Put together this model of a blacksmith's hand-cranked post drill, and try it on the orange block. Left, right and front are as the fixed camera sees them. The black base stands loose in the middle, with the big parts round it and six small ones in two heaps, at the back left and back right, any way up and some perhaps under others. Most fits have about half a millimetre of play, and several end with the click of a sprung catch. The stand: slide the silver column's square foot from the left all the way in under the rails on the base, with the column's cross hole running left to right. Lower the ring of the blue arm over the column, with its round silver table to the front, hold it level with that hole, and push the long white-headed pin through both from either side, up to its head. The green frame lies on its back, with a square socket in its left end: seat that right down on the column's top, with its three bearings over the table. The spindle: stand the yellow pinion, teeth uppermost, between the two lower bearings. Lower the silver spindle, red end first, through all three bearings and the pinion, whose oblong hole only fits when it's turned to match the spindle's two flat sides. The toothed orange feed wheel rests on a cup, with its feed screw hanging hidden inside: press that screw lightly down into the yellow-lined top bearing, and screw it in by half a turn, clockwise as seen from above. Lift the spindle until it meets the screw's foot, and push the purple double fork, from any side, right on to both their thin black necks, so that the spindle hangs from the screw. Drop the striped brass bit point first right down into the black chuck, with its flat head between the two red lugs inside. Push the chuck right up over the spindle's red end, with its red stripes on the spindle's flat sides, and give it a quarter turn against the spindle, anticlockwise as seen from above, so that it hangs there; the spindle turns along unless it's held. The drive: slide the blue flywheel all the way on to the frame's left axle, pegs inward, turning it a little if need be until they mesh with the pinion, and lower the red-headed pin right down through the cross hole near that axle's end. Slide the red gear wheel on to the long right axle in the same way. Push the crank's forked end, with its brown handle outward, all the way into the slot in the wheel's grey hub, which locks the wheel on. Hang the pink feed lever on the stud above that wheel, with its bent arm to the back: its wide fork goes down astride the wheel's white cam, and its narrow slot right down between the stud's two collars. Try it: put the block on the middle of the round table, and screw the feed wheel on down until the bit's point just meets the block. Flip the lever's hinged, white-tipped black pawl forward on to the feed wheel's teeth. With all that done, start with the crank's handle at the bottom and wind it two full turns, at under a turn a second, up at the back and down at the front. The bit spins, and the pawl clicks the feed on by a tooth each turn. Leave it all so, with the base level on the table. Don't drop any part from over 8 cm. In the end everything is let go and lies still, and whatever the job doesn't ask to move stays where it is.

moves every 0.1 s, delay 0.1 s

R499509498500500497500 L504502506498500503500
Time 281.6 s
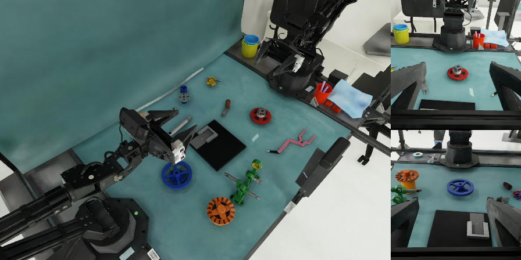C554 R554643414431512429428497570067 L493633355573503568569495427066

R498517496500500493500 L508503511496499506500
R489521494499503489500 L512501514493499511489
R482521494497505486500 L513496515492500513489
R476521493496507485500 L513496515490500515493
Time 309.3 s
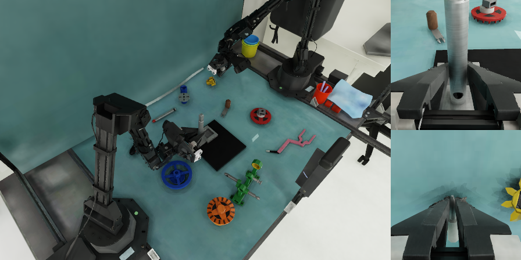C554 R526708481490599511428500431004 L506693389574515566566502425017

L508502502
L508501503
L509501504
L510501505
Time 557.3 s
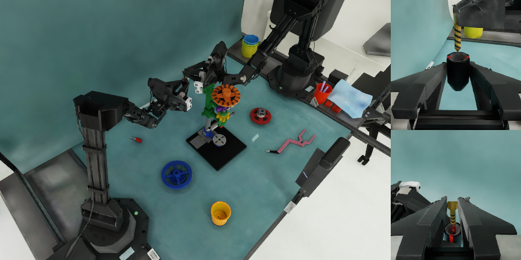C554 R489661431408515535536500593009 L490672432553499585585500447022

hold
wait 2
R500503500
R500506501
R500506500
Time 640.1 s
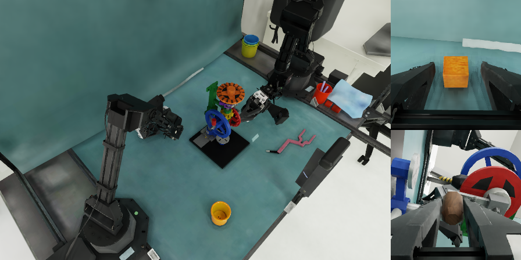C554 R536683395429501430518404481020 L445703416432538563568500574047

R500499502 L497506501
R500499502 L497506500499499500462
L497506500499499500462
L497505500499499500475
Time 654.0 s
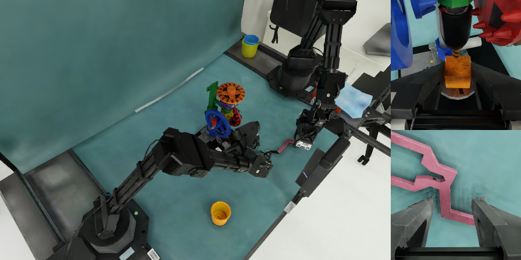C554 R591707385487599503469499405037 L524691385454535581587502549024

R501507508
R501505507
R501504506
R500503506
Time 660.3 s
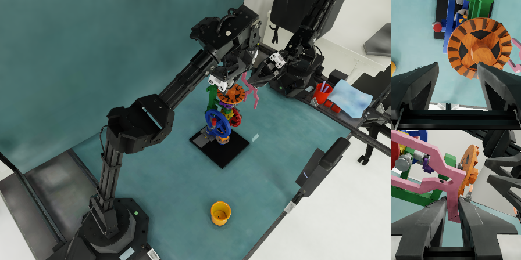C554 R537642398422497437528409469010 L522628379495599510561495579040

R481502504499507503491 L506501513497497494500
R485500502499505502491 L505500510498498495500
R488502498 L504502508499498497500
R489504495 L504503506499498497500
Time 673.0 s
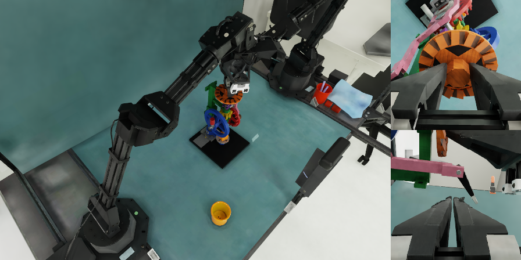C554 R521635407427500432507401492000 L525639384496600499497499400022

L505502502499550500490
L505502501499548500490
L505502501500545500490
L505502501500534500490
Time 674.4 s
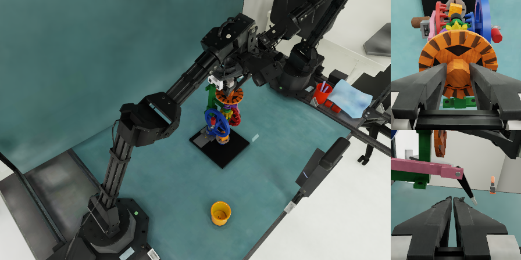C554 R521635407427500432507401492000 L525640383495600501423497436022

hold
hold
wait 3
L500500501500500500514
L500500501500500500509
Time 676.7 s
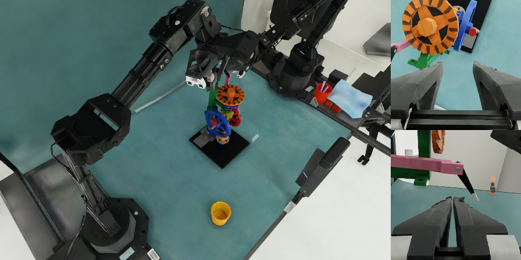C554 R521635407427500432507401492000 L512622375527596508458519411031

L492492496502486484500
L494493497503486483500
L495495499503487483500
L496496501502487483500
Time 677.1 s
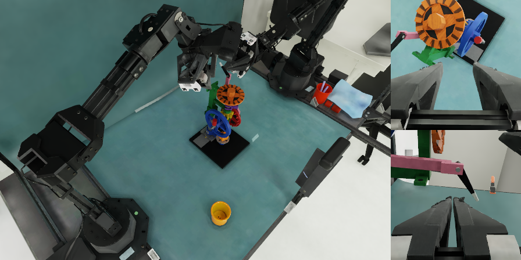C554 R521635407427500432507401492000 L510619374541590517475529407031

L499498503501488484500
L501500504500489484500
L503497501501492487500
L504493499501495490500
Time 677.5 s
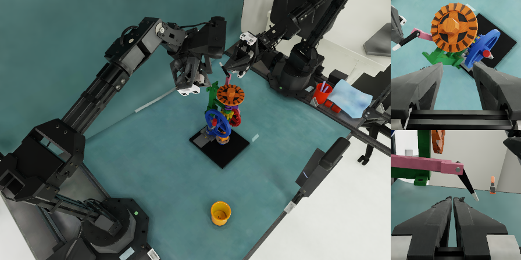C554 R521635407427500432507401492000 L509616374556579527495535406031

L504495499501497494500
L502501500499498497500
L503503500
L502504500
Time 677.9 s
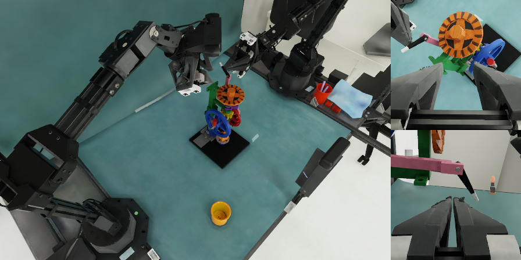C554 R521635407427500432507401492000 L510614374559576529498537407031

L501504500
L502504500
L502503500
L502502500
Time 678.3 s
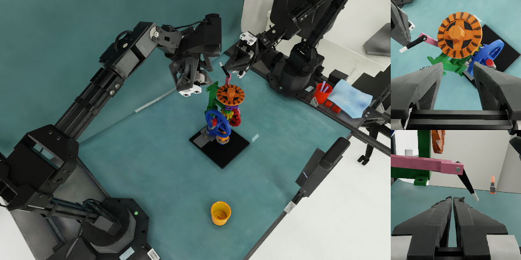C554 R521635407427500432507401492000 L510615374559575529499536407031

hold
hold
R495501494
R490501488501499500500
R488500485
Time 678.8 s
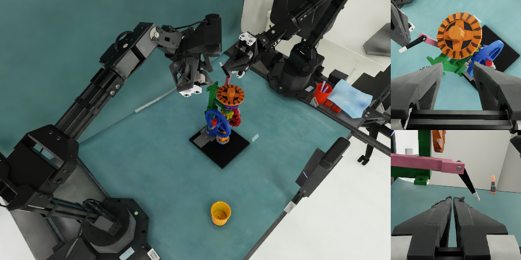C554 R519635406426501432507401491000 L510615374559575529500536407031

R487500484
R492493487
R496485490
R500481492
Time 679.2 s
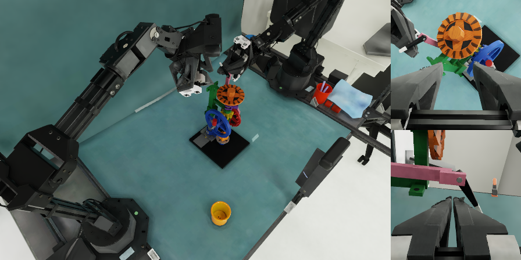C554 R515634402427502432507401490000 L510615374559575529500536407031

R504480493
R508478492
R510479491
R511482489
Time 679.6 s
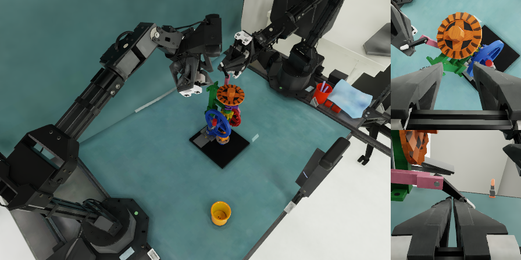C554 R516629400427502432506401490000 L510615374559575529500536407031

R511486489
R509489492
R509492492
R508494493
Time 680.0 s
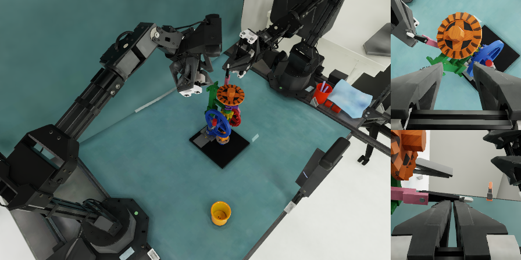C554 R519627397427502432506401490000 L510615374559575529500536407031

R508495493
R509495493
R508497494
R507498493
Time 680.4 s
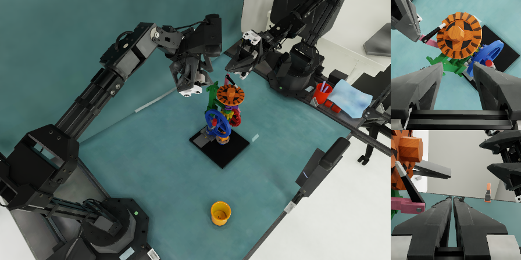C554 R521627395427502432507401490000 L510615374559575529500536407031

R506499496
R504499498
R503500499
R503499499
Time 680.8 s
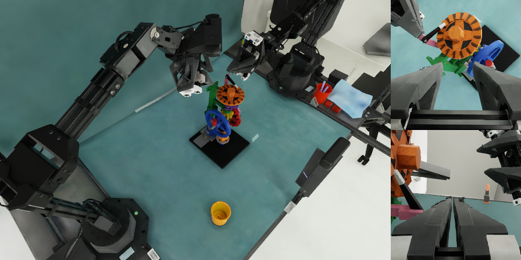C554 R522626394427501432507401491000 L510615374559575529500536407031

R503500499
R503500499
R503500499
R502500499
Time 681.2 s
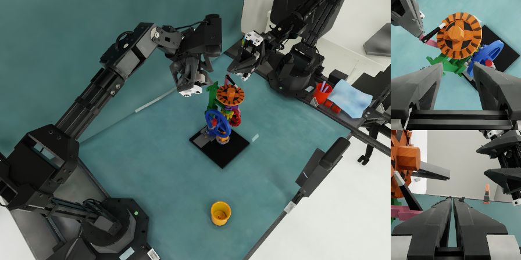C554 R522626394427501432507401491000 L510615374559575528500536407031

R501500500
hold
hold
R500502500
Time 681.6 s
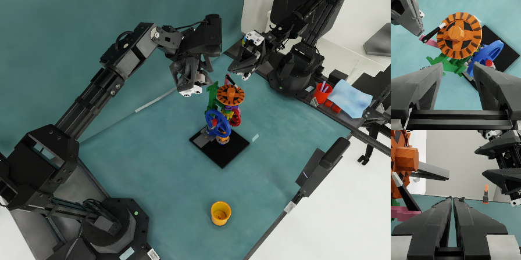C554 R522626394427501431507401491000 L510615374559575528500536407031

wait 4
R508499510500501500500
R515499521
R508507527499502501540
R495518530498504502540
R482528527498505503531
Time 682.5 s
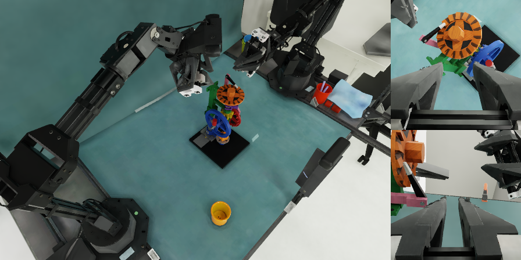C554 R526628401426499432509401492030 L510615374559575528500536407031

R476532521497504504512
R480526514497503503500
R486530513496502503500
R490536512494502503500
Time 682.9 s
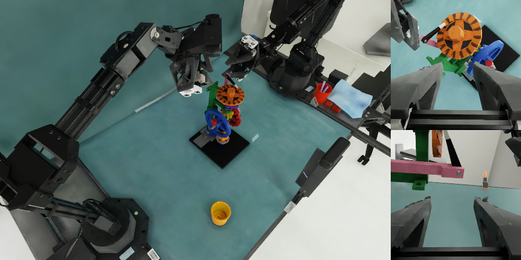C554 R520638406425493434513401495042 L510615374559575528500536407031

R492527510495502502500
R501527506495501501500
R508533503495500500500
R510532501495500500500
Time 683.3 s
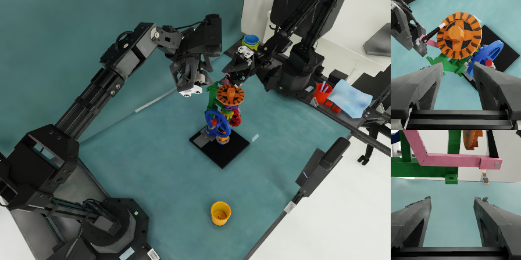C554 R520648408424487436516401502042 L510615374559576528500536407031

R515532499
R520534498498500498500
R523537498
R516526499
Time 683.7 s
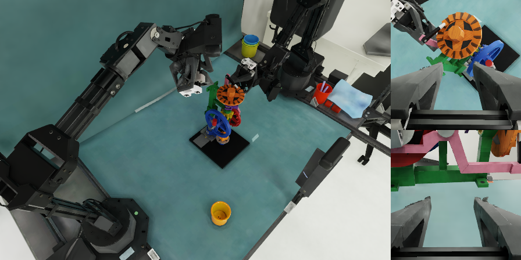C554 R525659407424485436515401505042 L510615374559576528500536407031

R517526498502500498500
R521530497503500497500
R526536495504499496500
R519524497503499497500
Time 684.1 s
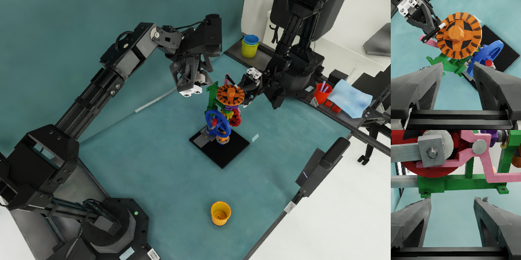C554 R531667406424487436513401504042 L510615374559576528500536407031

R517522498504499498500
R517523499505499497500
R519525497505498497500
R514518498504498498500
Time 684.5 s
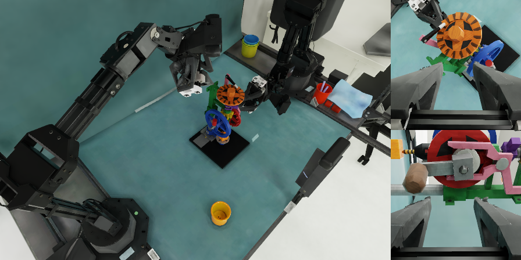C554 R537676403425493434510401499042 L510615374559576528500536407031

R512516499504499498500
R511515500504499498500
R511514499504498499500
R510513501504499498500
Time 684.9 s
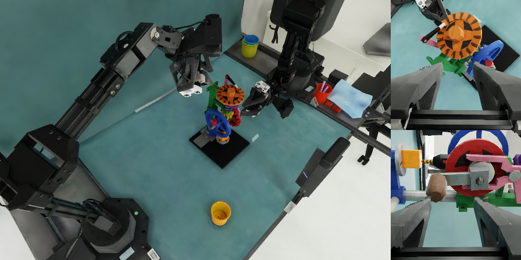C554 R540680402426495433510401496042 L510615374559576528500536407031

R509511502503499498500
R509510501503499498500
R507509501
R503506501503499499500
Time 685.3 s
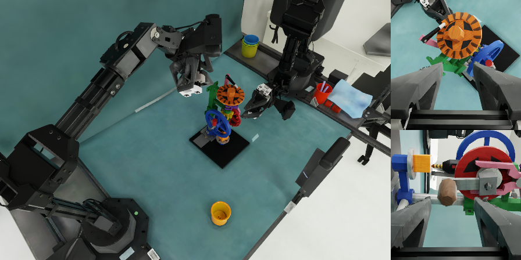C554 R542682401426497433509401494042 L510615374559576528500536407031

R498503502503499499500
R498502502
R498500503
R499498503
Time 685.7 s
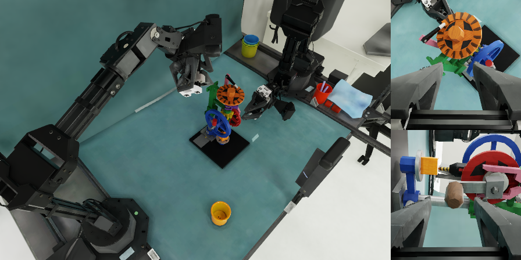C554 R542684401427500432508401491042 L510615374559576528500536407031

R500498503
R500498502
R499498503
R499499502
R500499502
hold
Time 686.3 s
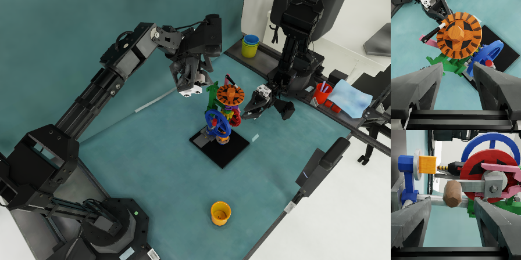C554 R542683401427500432508401492042 L510615374559576528500536407031

hold
R501501501
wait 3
R494500496
R489500492
R485499490
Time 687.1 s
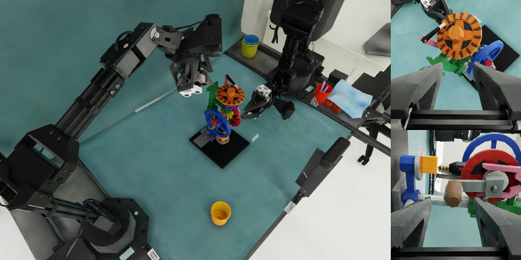C554 R541684401427502432507401490042 L510615374559576528500536407031

R488496491
R489496492
R490496492
R489496492
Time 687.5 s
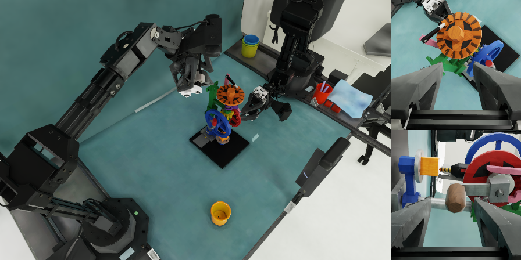C554 R538684399427502432507401490042 L510615374559576528499536407031

R489496492
R489496492
R489496492
R491497494
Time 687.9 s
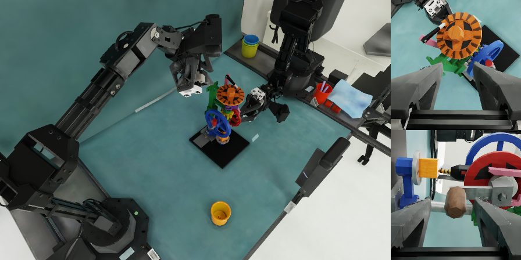C554 R536684397427502432507401490042 L510615374559576528499536407031

R493497495
R495497497
R496497497499500501470
R496497497499500501470
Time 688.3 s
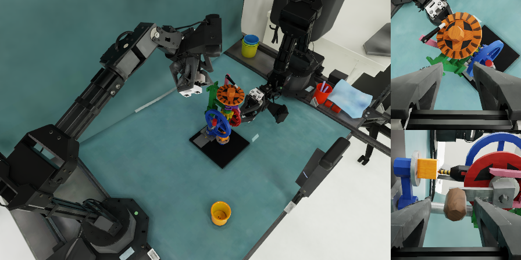C554 R535684397427502432507401490030 L510615374559576528499536407031

R496497497499500501482
R497499498499500501491
R497499498499500501491
R498499499500500501491
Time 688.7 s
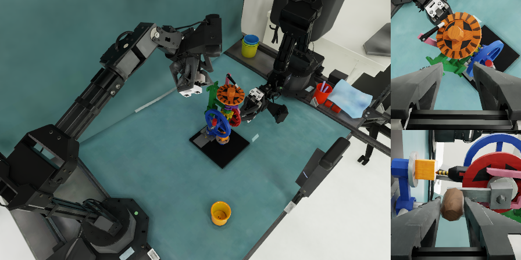C554 R535683397427501431507401491021 L510615374559576528499536407031

R497499499
R498499498
R498499498
R498499499
R498499498
R498499498
R498499498
R498499498
R499501503500500499490
R501503508501500498490
R496499512
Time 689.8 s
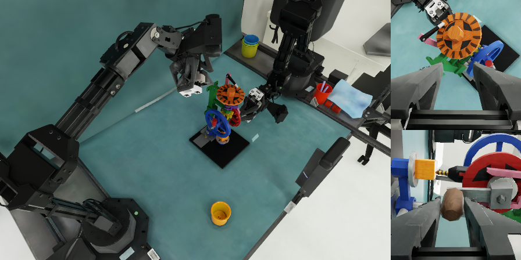C554 R534683397427501431508401490021 L510615374559576528499536407031

R493496515
R490490517500500498490
R490486517
R491480516
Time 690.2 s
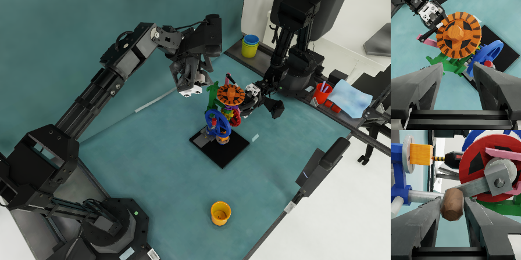C554 R530680402427502431507401490021 L510615374559576528499536407031

R494478513
R498475507
R501473504
R506473497499500499490
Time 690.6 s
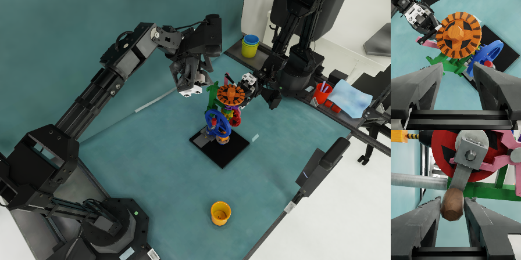C554 R528671405427502431507401490021 L510615374559576528499536407031

R510474492
R513477487
R515478484499499500490
R518482479
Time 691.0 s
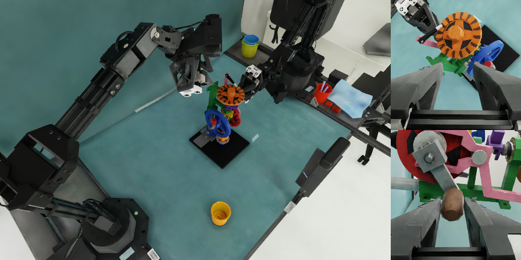C554 R531662403426502432506401490021 L510615374559576528499536407031

R520486476
R521493474
R521501473
R521509474
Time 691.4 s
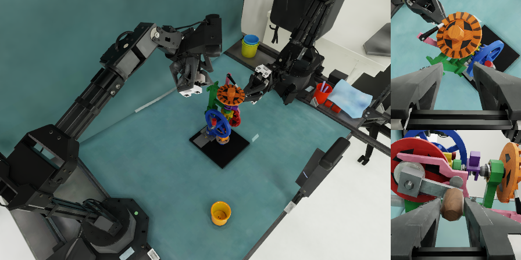C554 R537658396427501432508401491021 L510615374559576528499536407031

R520514475
R516520480
R513524483
R509526487
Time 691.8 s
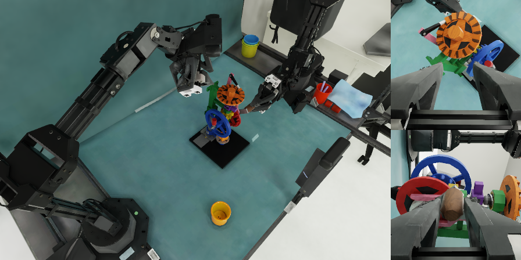C554 R544664389428501431507401491021 L510615374559576528499536407031

R506527491
R501529497
R497530502
R494529507
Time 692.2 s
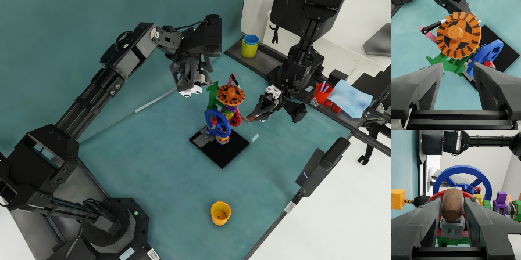C554 R545674388427501431507401491021 L510615374559576528499536407031

R492528510501500499490
R488524515
R488521518
R493514514
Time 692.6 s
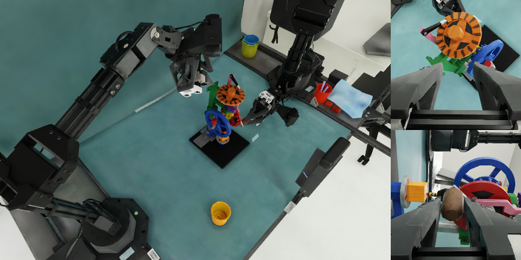C554 R540682392427501431507401490021 L510615374559576528499536407031

R493510514
R495508513
R494508513
R495506512
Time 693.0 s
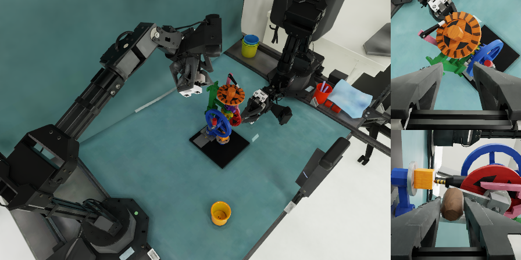C554 R536683396427501432508401490021 L510615374559576528499536407031

R497504510
R497502509
R499503508
R498500505
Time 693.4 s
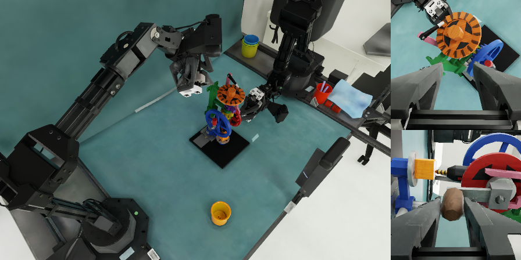C554 R534683398427501431508401490021 L510615374559576528499536407031

R496498503500500499490
R497498502
R499499502
hold
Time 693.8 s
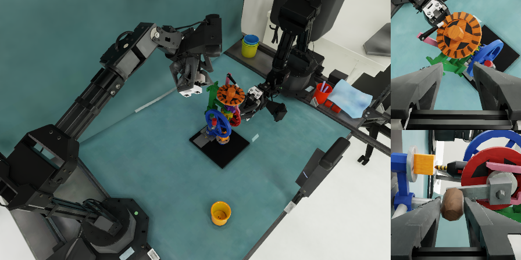C554 R534683398428501431508401490021 L510615374559576528499536407031

hold
R499499503
R498498504
R494495509
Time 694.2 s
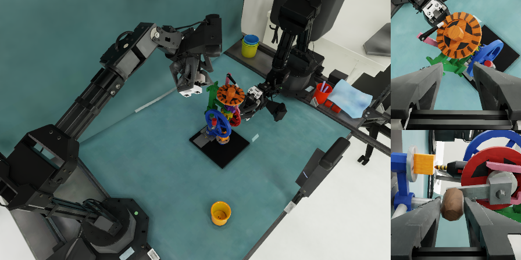C554 R533683398428502431508401490021 L510615374559576528500536407031

R492492512
R491486514500500499490
R491481515
R493476512
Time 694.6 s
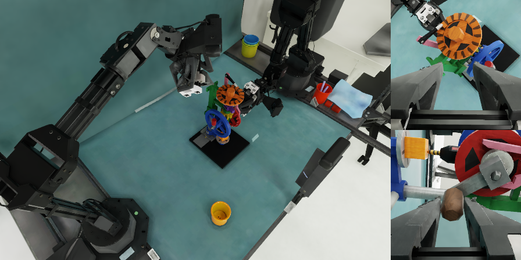C554 R530679402427502431507401490021 L510615374559576528499536407031

R496473508
R501472501
R505472495499499499490
R509473491
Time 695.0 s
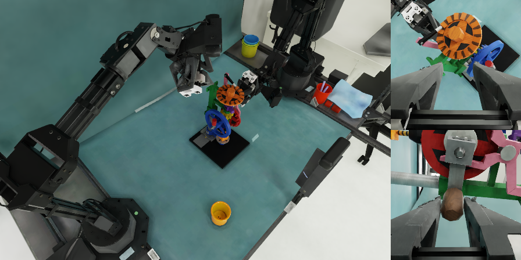C554 R528668405427502432507401490021 L510615374559576528500536407031

R512474487499499500490
R515478483
R518482479
R520487477
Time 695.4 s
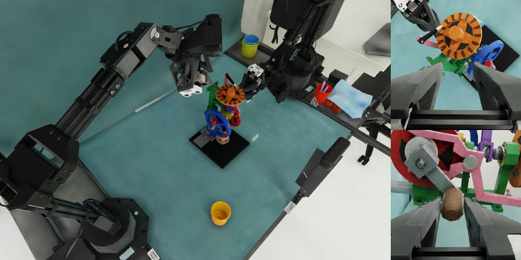C554 R532660401427501432507401490021 L510615374559576528500536407031

R521492475
R521500474
R520507474501499499490
R518513477
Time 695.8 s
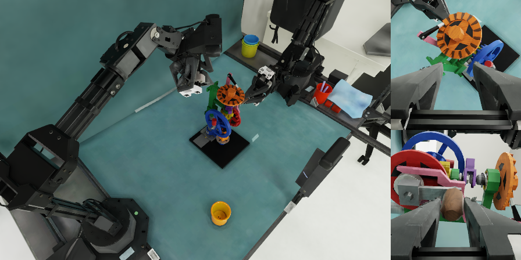C554 R539659394427501431508401490021 L510615374559576528500536407031

R517518479
R513522483
R510525486
R507528490
